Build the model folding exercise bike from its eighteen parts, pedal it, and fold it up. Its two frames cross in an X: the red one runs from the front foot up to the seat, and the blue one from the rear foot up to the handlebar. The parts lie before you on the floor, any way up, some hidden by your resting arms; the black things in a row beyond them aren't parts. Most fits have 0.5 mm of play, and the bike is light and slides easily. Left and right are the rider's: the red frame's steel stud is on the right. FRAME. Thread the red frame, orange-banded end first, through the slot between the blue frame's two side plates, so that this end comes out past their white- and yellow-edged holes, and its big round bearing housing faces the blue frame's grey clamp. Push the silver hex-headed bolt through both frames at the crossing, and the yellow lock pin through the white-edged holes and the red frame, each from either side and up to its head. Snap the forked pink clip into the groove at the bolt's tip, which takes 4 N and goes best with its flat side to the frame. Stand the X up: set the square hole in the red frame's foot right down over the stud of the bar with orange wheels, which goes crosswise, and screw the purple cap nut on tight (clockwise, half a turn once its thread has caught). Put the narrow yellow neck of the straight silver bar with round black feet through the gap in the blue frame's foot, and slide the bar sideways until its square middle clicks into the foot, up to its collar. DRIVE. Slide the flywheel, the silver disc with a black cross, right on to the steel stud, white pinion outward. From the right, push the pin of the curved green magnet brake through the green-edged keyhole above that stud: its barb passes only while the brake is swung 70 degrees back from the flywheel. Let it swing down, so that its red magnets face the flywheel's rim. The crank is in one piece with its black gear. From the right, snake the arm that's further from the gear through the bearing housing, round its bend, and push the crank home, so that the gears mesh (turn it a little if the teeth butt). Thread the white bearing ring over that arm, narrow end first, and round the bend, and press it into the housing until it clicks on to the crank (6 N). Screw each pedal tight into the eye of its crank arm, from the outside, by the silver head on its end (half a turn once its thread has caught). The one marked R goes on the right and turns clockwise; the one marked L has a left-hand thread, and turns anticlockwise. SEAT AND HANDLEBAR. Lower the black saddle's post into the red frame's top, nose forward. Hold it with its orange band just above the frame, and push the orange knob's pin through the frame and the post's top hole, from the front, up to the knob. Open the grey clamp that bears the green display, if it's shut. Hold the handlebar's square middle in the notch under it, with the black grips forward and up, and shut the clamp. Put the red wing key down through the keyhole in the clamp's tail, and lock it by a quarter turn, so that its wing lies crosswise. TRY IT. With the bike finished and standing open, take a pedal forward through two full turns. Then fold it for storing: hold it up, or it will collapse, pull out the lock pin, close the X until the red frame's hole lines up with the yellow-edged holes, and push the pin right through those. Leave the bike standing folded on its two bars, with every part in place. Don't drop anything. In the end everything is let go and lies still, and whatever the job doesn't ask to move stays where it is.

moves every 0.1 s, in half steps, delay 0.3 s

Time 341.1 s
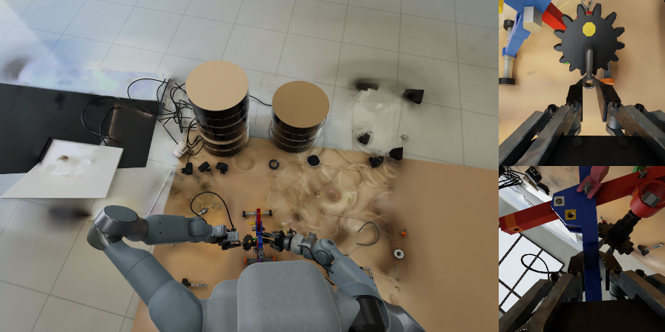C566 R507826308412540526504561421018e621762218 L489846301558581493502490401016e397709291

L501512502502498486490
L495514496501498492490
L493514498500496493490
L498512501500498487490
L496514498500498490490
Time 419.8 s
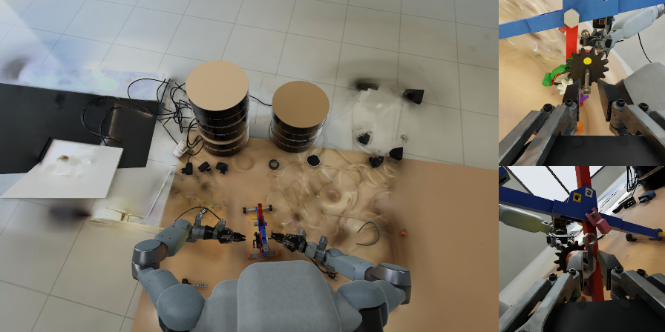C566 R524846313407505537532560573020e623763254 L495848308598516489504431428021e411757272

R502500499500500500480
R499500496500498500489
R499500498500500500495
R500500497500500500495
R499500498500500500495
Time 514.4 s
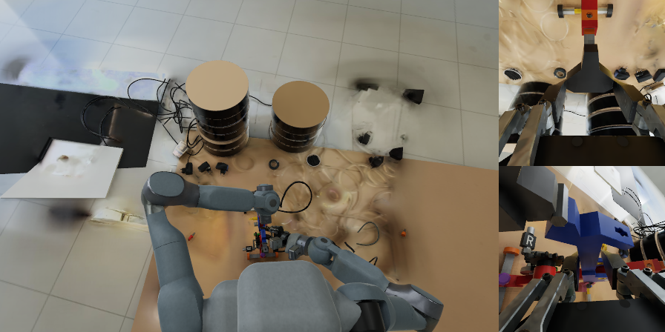C566 R509825314426556537494439579029e635752234 L512808352496592540400500491055e434698316

R522490489
R540476480
R548468474499500498510
R545466474499500498510
R525480484500498500507
R508494494
hold
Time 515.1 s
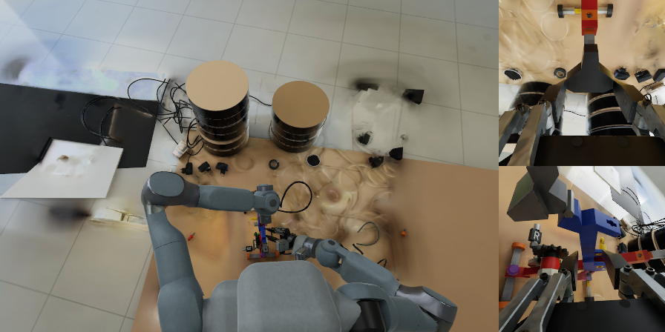C566 R517820311426556537494439579035e640745233 L512808352496592540400500491055e434698316

hold
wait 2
R508506501500500497500e502498499
R522522509502500493500e500498497
R545546516507500482500e500500497
R569568526511500474500e499500496
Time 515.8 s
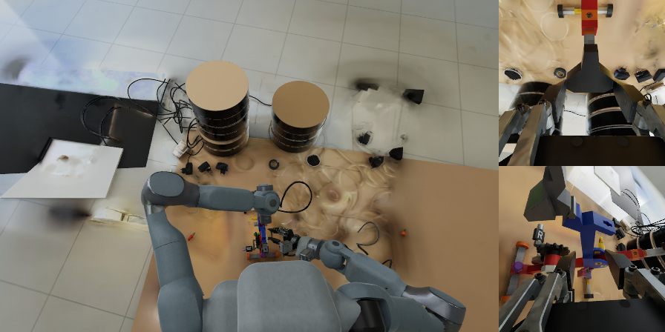C566 R519818309426556537493439579039e643740233 L512808352496592540400500491055e434698316

R594584532512500469500e500500493
R619598538511500462500e500500493
R642606539514500455500e500500493
R663608537514500449500e498500491
R682606533512498446500e499500488
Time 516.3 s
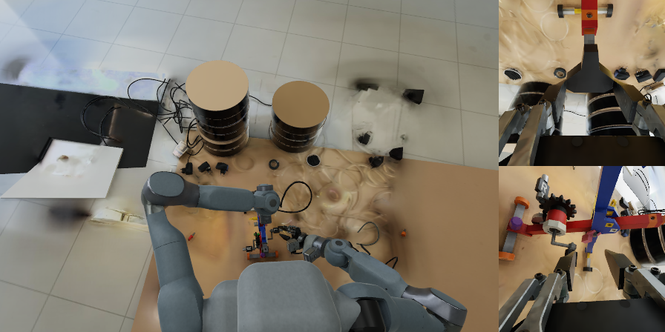C566 R535832316438566541480435573039e643740232 L512808352496592540400500491055e434698316

R703600530512496443500e499500488
R720592523510496440500e499500488
R728580511506496438500e499500488
R735564503506494438500e499500488
R736548495503494438500e499498488
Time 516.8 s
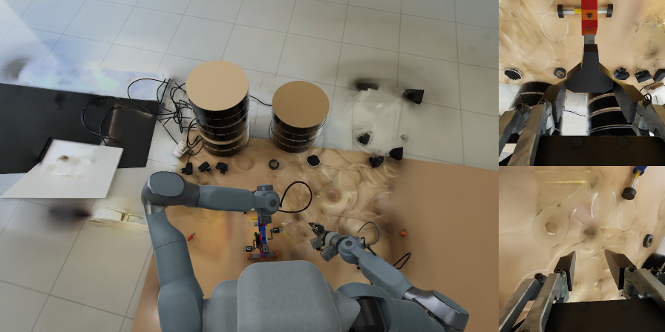C566 R580858325472582550446443563039e643740229 L512808352496591540400500491055e434698316

R734534482500494440500e499500488
R722518476497492442500e499500488
R710506467495492444500e499500488
R691496464494494449500e498500491
R670490460494494455500e498500491
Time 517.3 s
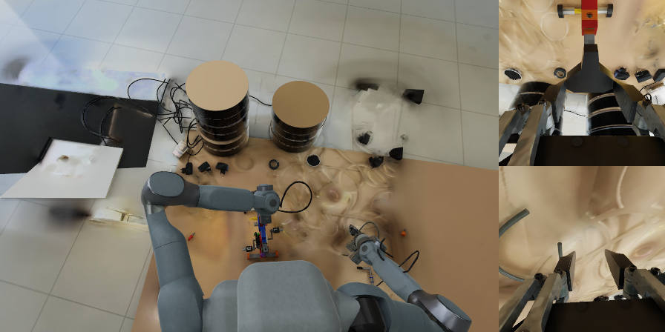C566 R638870325514583553419479554039e643739227 L512808352496591540400500491055e434698316

R650484460492494459500e498500491
R627482462492496466500e500500493
R597482469492496473500e499500496
R571486474494496479500e499500496
R541492484497498490500e499500498
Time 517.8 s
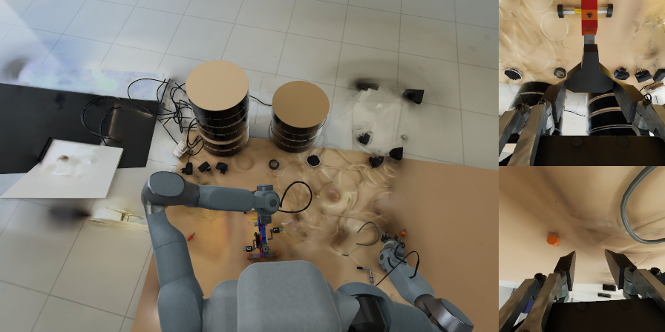C566 R682867317544574552414518547039e642739224 L512808352496591540400500491055e434698316

R518498491e499502498
R504500499
hold
R498504497
hold
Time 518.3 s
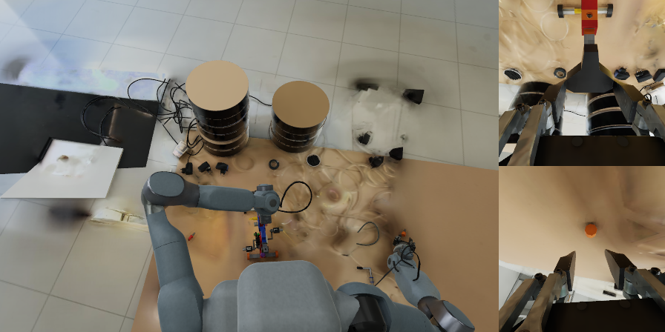C566 R695864313551570550415530545039e642739223 L512808352496591540400500491055e434698316

hold
R504512499507504510493
R507524500514508519493
R515526496517510522495
R517526500517510522500
R522528506513508518500
R524528512510506510500
R522524513508506507500
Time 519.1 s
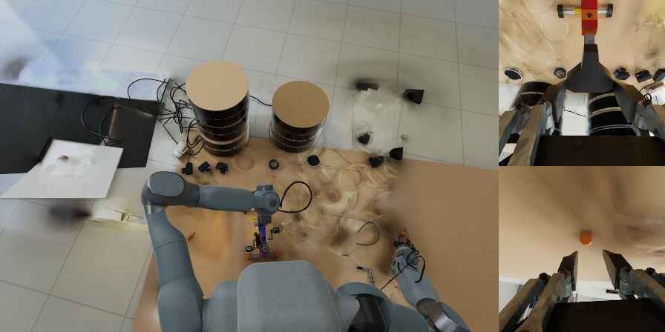C566 R695870313543572555414513550033e640742223 L512808352496591540400500491055e434698316

R513518508504504505500
R510514507
R507512510
R504514509
R503512508
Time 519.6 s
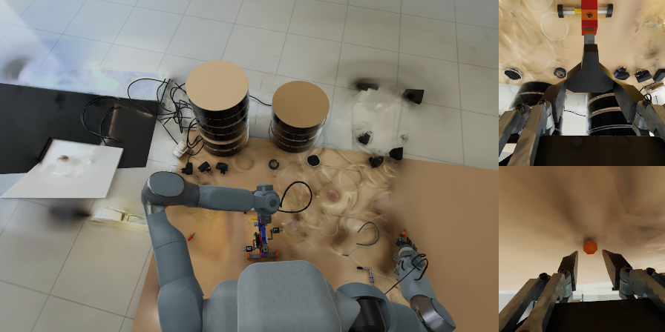C566 R699875316539571559416502554033e636750227 L512808352496591540400500491055e434698316

R502512506
R503512508
R502510506
R501506504
R500504503
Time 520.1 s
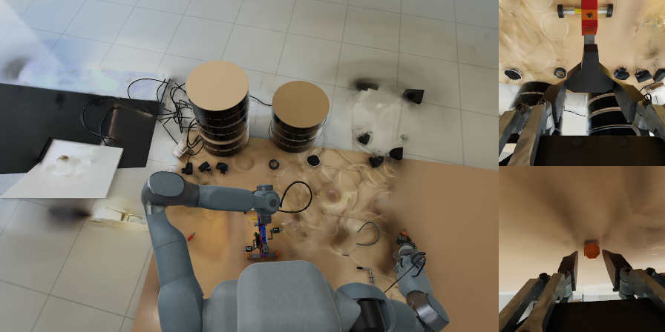C566 R700878318539571559416501554033e634753230 L512808352496591540400500491055e434698316

hold
R497502500500498500467
R497502500500498500467
R497502500500500500479
R499502498500500500482
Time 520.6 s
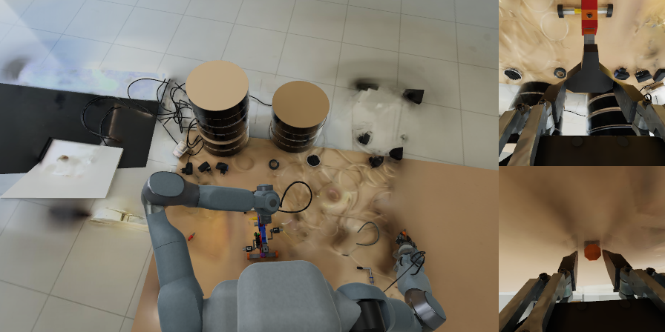C566 R701879319539571559416501554028e633754232 L512808352496591540400500491055e434698316

R497502500500500500482
R497502500500500500482
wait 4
R497472500
R497442500
R501422504
R496422508
R494454505
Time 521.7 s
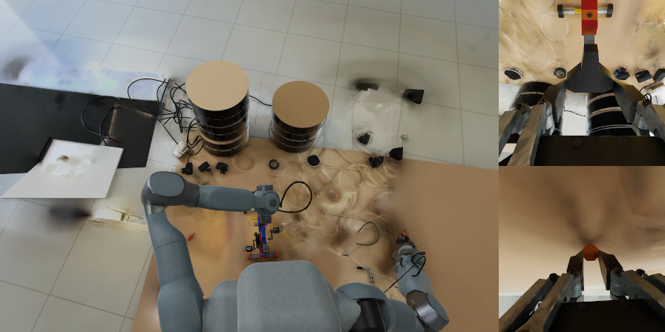C566 R700876318539571558416501555019e635751230 L512808352496591540400500491055e434698316

R494484505
R497500502
hold
hold
hold
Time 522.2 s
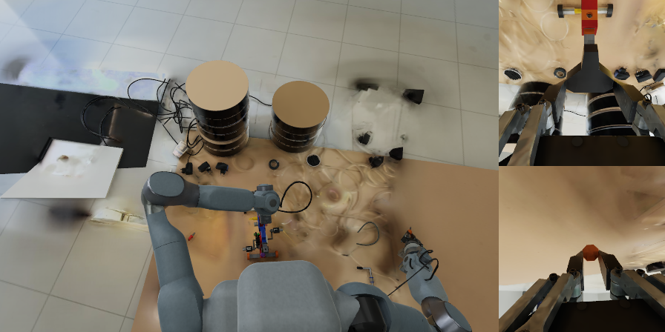C566 R700864319539571559416501554019e641741224 L512808352496591540400500491055e434698316

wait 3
R488500507501500502490e500500500
R450502530506498508490e500502503
R393504561513496518490e498506504
R337502585520494527490e496510508
R288498597523494538490e494514509
R246488598524494545490e491516512
R214470592523496550490e491518514
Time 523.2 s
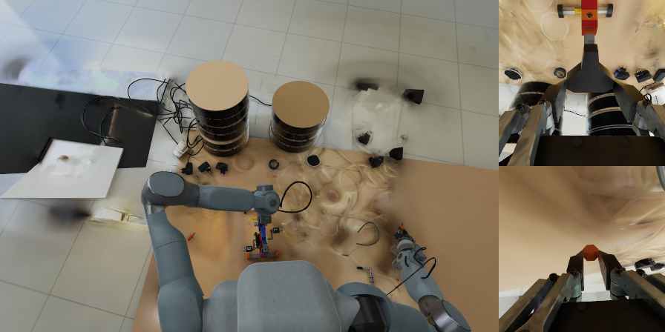C566 R687864326533570563416491553019e641741224 L512808352496591540400500491055e434698316

R188450574520496557490e492518516
R303462541512496536490e494510509
R300452523509496538490e493512510
R248428512506502555490e494514515
R298440507506496541490e494512512
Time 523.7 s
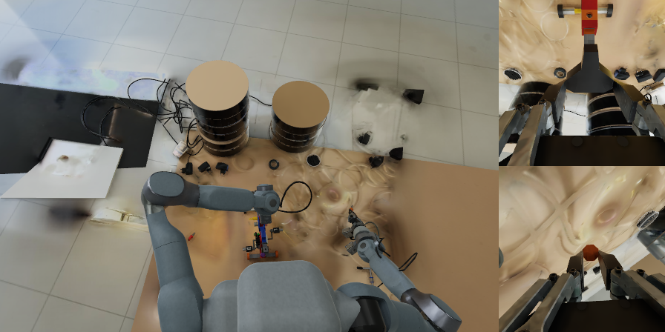C566 R624859347504564577428449546019e639745227 L512808352496591540400500491055e434698316

R306430488500496540490e494510512
R274406470494502552490e493512518
R220372448492496563490e490518520
R249370429487492560490e490516517
R290372420484492552490e492512516
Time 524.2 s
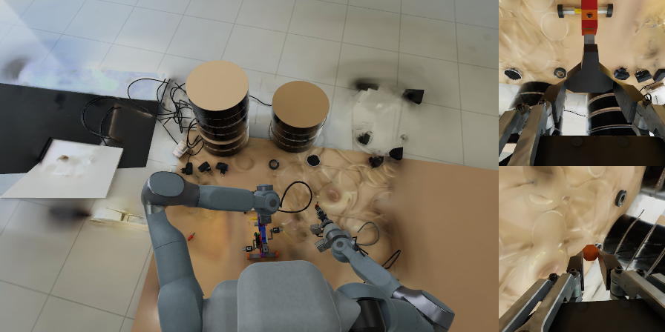C566 R575844347482560578453425547019e637748230 L512808352496591540400500491055e434698316

R330382420484492545490e494510515
R365398427485492536490e495508514
R406422441489494526490e496506511
R444450462494496515490e498504507
R478478484498498507490e498500501
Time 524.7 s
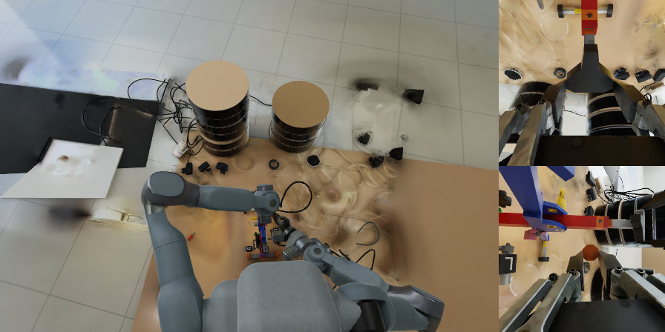C566 R521815330452554569488418556020e635752234 L512808352496591540400500491055e434698316

R495492496
hold
hold
hold
R499504508
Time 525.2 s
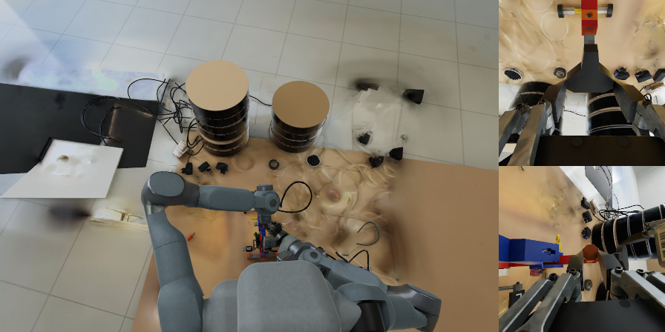C566 R511807323445552565495420559020e634753236 L512808352496591540400500491055e434698316

R498510517
R500514523
R502512519
R502512516e485516486
R501512514e484518482
R502514513
R502514513
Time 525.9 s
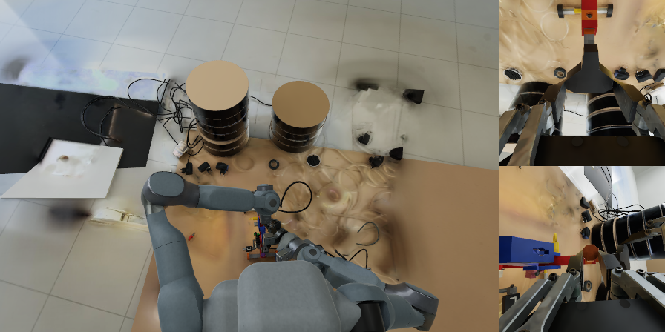C566 R510809326445551565495419559020e633754237 L512808352496591540400500491055e434698316

R502508509
R502504506
Re494506492
Re496504491
R503504500
